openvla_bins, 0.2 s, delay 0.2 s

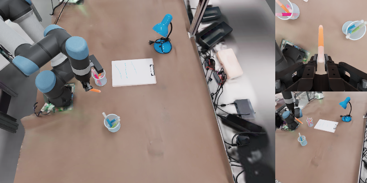R -258 -23 882, -14 49 86, 56 76 -33, 14. Camera 1081, 0 -45 -89

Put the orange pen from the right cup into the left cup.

114 93 152 122 136 151 0
